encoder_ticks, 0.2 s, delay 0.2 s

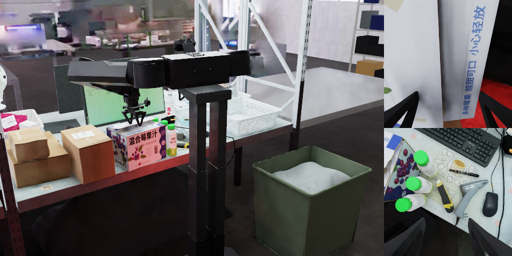R joints -75 47 88 -99 -81 -15 57, 609 -182 301, 33 26 -91, 61 -79 0, 59. L joints 84 -33 -112 91 84 -13 -65, 524 132 225, -10 -4 -99, -95 -29 11, 80. Torso joints 17. Base. Camera -1263 714 876, 84 -43 -34, -45 -89 0
1193,2584,3054,925,1129,1882,2699,59,3000,1677,773,3089,3006,1901,1304,80,17,0,0,2048

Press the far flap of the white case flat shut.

1193,2584,3054,925,1129,1882,2699,60,2999,1677,770,3087,3000,1901,1310,80,17,0,0,2048
